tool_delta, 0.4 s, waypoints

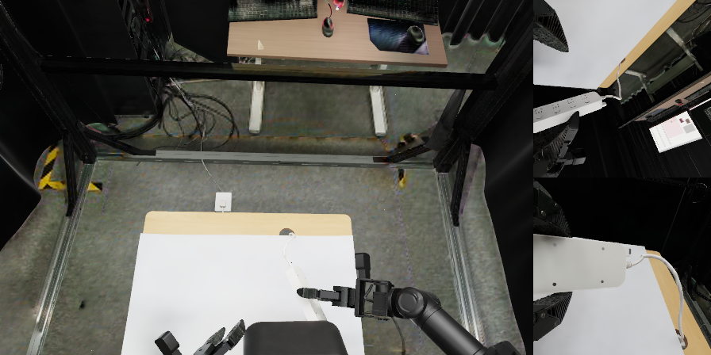R 124 1270 309, -81 55 21, 58 81 10, 70. L -61 1199 217, 51 41 75, 56 -83 7, 95. Camera 1494, 1 87 49, 100 -1 0

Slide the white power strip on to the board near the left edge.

R498474503517513527458 L464518507487496467500
